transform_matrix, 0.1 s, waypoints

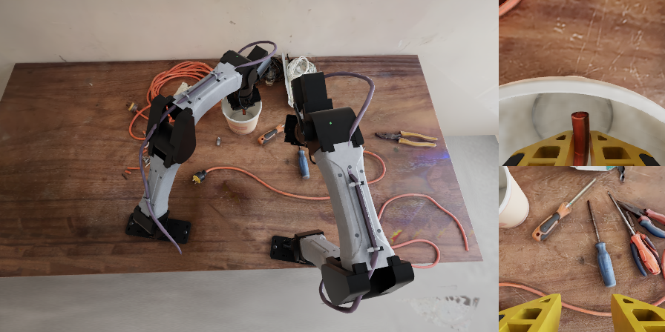R 277 -156 254, 45 -1 -89, 0 -100 1, 33. L 445 31 90, 24 7 -97, 42 -91 3, 9. Camera -46 -70 826, 35 5 -94, 16 -99 0
right matrix: 0.891 0.005 0.454 0.277 0.009 -1.000 -0.007 -0.156 0.454 0.010 -0.891 0.254; gripper: 0.033
left matrix: 0.877 0.419 0.235 0.445 0.413 -0.908 0.074 0.031 0.244 0.032 -0.969 0.090; gripper: 0.009

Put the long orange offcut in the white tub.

right matrix: 0.889 -0.001 0.458 0.276 0.005 -1.000 -0.013 -0.156 0.458 0.014 -0.889 0.254; gripper: 0.034
left matrix: 0.879 0.421 0.222 0.443 0.407 -0.907 0.108 0.034 0.247 -0.005 -0.969 0.070; gripper: 0.000
